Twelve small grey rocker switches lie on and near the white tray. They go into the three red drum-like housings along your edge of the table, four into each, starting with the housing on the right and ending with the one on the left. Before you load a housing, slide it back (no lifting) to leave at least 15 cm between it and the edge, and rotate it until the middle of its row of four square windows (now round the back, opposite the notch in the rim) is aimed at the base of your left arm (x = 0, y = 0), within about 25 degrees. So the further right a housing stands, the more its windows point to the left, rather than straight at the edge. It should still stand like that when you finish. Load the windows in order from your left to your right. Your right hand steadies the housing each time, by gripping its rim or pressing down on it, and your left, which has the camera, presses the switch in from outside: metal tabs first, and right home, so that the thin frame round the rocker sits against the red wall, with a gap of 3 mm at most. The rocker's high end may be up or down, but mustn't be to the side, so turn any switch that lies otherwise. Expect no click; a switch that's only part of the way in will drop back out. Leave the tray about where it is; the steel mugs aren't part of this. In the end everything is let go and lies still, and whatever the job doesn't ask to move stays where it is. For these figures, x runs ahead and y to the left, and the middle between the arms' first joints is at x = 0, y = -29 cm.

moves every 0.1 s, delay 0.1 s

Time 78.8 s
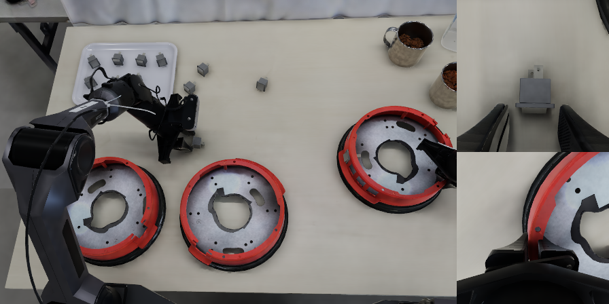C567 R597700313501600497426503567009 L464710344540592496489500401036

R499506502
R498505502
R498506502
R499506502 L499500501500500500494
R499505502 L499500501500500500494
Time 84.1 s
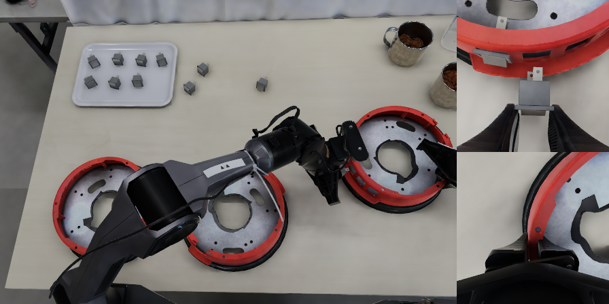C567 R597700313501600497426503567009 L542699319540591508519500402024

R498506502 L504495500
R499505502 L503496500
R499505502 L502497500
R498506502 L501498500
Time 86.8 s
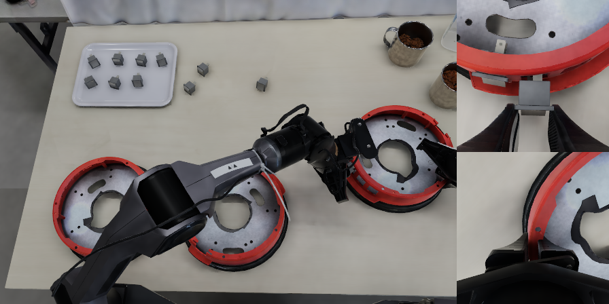C567 R597700313501600497426503567009 L546698320540591509519501402024

R498505501 L500502499
R498505502
R498505501
R498505501
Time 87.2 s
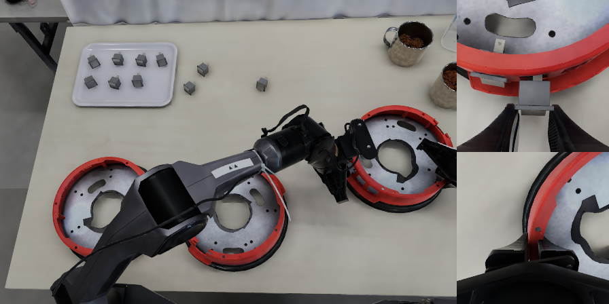C567 R597700313501600497426503567009 L546699320540591509519501402024

R498505501
R498505501 L499501501499501499500
R498505501 L499502503
R498505501 L500503502
R498505501 L501503503
R498505501 L501501504
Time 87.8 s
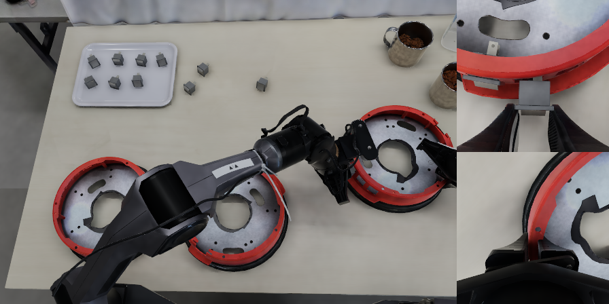C567 R597700313501600497426503567009 L547699319541591507519499402024

R498505501 L500499505
R498505501 L499498506
R498505501 L497498507
R498505501 L497497508
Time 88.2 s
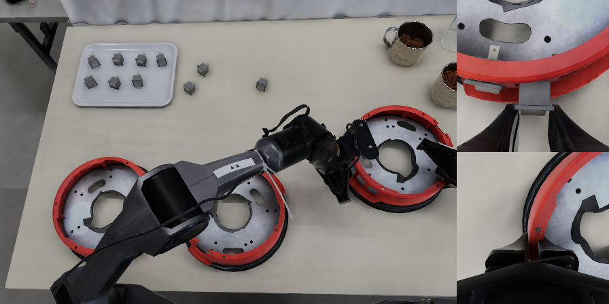C567 R597700313501600497426503567009 L548699319541591507519499402024

R498505501 L498496508
R498505501 L498495508
R498505501 L499495508
R498505501 L500496507
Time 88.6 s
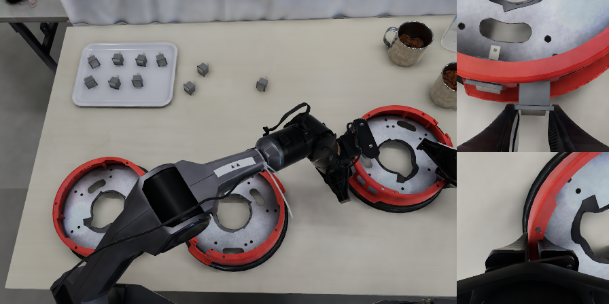C567 R597700313501600497426503567009 L548699320541591506519498402024

R498505501 L501497505
R498505501 L502498503
R498505501 L502499503
R498505501 L502499504
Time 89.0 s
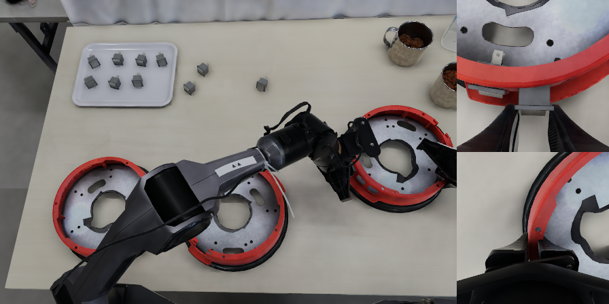C567 R597700313501600497426503567009 L548699320541591507519499402024

R498505501 L502500503
R498505501 L502500502501499498500
R498505501 L501500501501496496500
R498505501 L501501500502495495500
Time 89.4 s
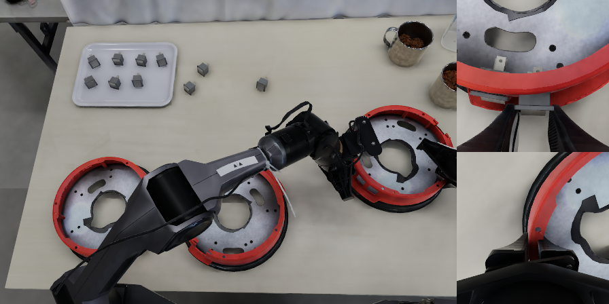C567 R597700313501600497426503567009 L549700321543590508520499402024

R498505501 L501500499502494494500
R498505501 L502500499502493493500
R498505501 L503500499502492492500
R498505501 L503500499501493494500
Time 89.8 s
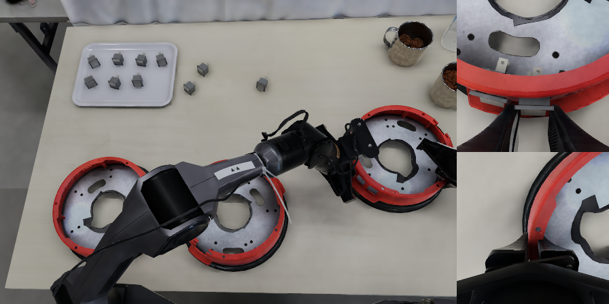C567 R597700313501600497426503567009 L551700321549586514528500404024

R498505501 L503500499501495496500
R498505501 L501500499501498498500
R498505501
R498505501
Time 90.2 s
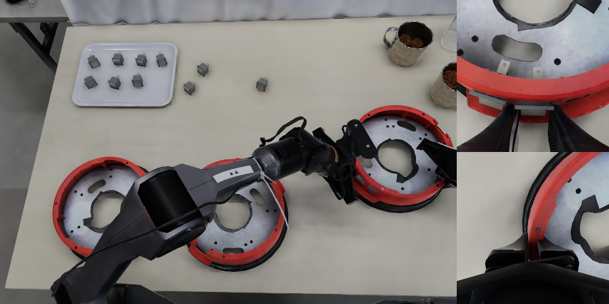C567 R597700313501600497426503567009 L551700321551585516531499405024

R498505501
R498505501
R498505501
R498505501
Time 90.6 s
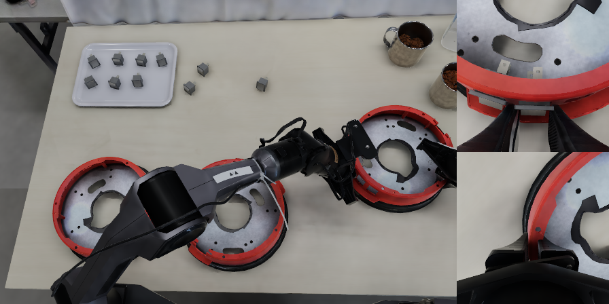C567 R597700313501600497426503567009 L551700321551584516532499405024

R498505501
R498505501
R498505501
R498505501
R498505501
R498505501
R498505501 L501499498
R498505501 L501499497
R498505501 L501499497500500500514
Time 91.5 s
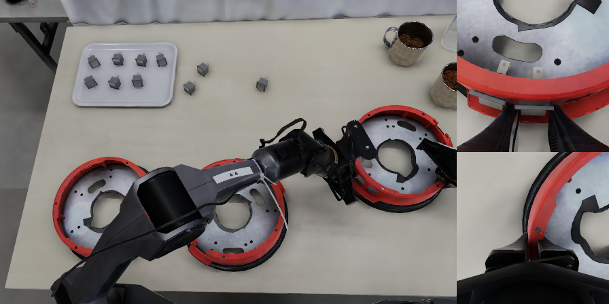C567 R597700313501600497426503567009 L551700321551584517532500405024

R498505501 L501499497499500499505
R498505501 L501499498
R498505501 L500498502
R498505501 L500497502
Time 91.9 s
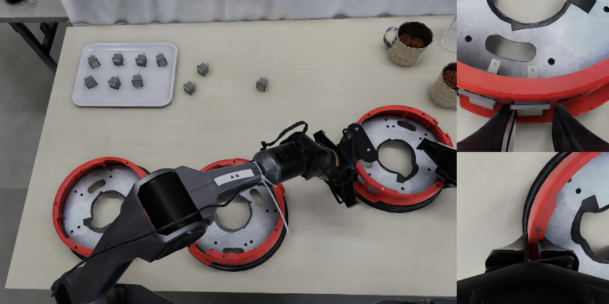C567 R597700313501600497426503567009 L552701319551584517532499405029

R498505501 L500498502
R498505501 L500498502
R498505501 L496498502
R498505501 L493498502
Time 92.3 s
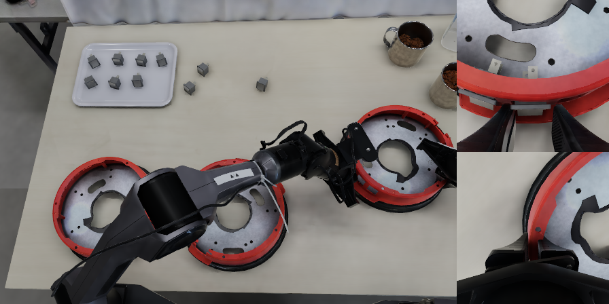C567 R597700313501600497426503567009 L552701319552584516532499405029

R498505501 L489500502501500502504
R498505501 L486502502500500504500
R498505501 L488502503500499504500
R498505501 L490502503
